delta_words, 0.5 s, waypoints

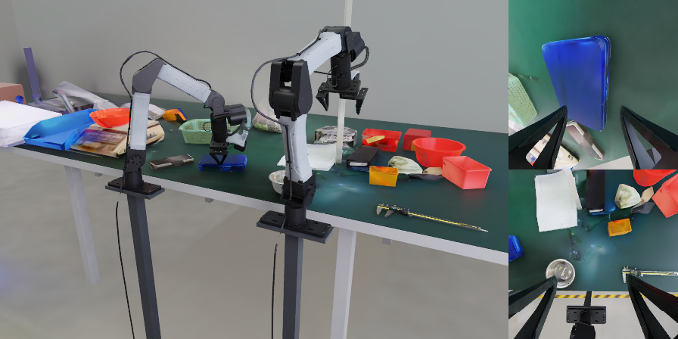R 277 260 1223, 18 89 41, 89 2 -45, 98. L -130 486 1442, 0 91 41, -9 41 -91, 75. Camera 559, 0 36 93, 100 1 0

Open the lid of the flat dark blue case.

R right 0 L left 5 down 19 near 17 tipaway 13 ccw 2 tipright 2 close 15
